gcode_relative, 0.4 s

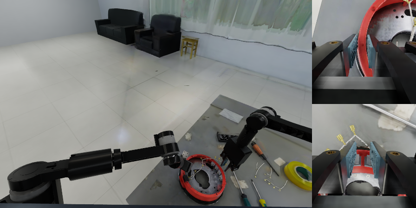R 452 -374 73, -1 0 -100, -95 -32 1, 21. L 470 -160 76, 42 -31 -85, -54 -84 4, 15. Base. Camera 103 -1 793, 77 0 -64, 1 -100 1

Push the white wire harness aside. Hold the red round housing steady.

T1 G91 G1 X25.7 Y7.1 Z-7.9 A-0.2 B0.1 C12.0 S24.1
T2 G91 G1 X0.0 Y0.0 Z0.0 A0.1 B-0.1 C-0.2 S7.2
